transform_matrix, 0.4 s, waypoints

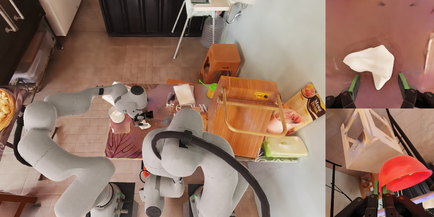R 135 -2 -45, 62 -4 -79, 37 89 24, 5. L 478 116 16, 1 -2 -100, -8 100 -2, 72. Camera -106 -15 1124, 52 0 -85, 2 -100 1
right matrix: -0.692 0.374 0.617 0.135 0.445 0.894 -0.043 -0.002 -0.568 0.245 -0.785 -0.045; gripper: 0.005
left matrix: -0.997 -0.080 0.005 0.478 -0.080 0.997 -0.019 0.116 -0.004 -0.019 -1.000 0.016; gripper: 0.072

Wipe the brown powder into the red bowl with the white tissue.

right matrix: -0.596 0.514 0.617 0.109 0.550 0.821 -0.153 -0.001 -0.585 0.248 -0.772 0.025; gripper: 0.000
left matrix: -0.997 -0.079 -0.001 0.475 -0.079 0.997 -0.018 0.117 0.002 -0.018 -1.000 0.070
